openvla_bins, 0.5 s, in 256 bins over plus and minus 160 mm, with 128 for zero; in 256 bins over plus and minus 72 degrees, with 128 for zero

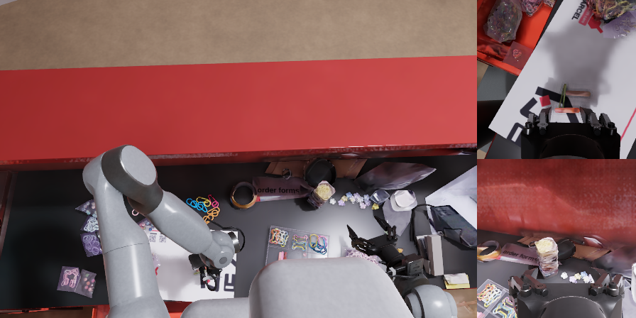R 368 188 1077, -25 -49 84, 95 -28 12, 89. L -107 363 1208, -20 46 86, -43 -83 35, 53. Camera 1271, 0 -38 -92

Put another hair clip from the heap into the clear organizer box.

128 128 128 128 128 128 255 128 127 128 128 128 128 100
